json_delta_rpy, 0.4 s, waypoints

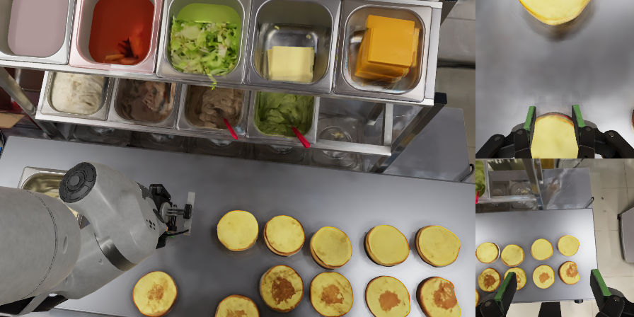R 351 -367 394, 49 -2 -87, -1 -100 2, 91. L 393 180 25, 9 -25 -96, -100 -5 -8, 50. Camera 180 -2 926, 40 4 -92, 11 -99 0

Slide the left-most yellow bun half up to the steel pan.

{"left": {"position": {"x": -2.0, "y": 41.8, "z": 0.0}, "rotation": {"roll": 0.0, "pitch": 0.0, "yaw": 0.1}}}
